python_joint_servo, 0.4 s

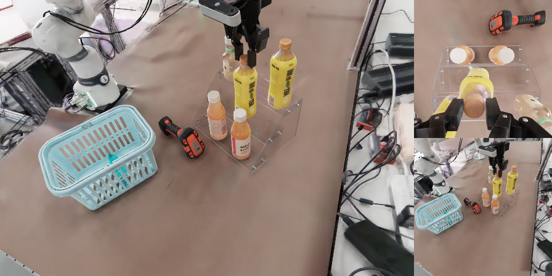R joints 2 21 -4 -83 1 103 116, 670 -13 327, 0 0 -100, -89 46 0, 30. Camera 867 -620 748, -34 56 -76, 91 39 -12
arm.servo_j([0.032, 0.364, -0.063, -1.443, 0.023, 1.805, 2.029])
arm.gripper.move(0.030)

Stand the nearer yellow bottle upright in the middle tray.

arm.servo_j([0.034, 0.367, -0.063, -1.494, 0.023, 1.863, 2.033])
arm.gripper.move(0.000)
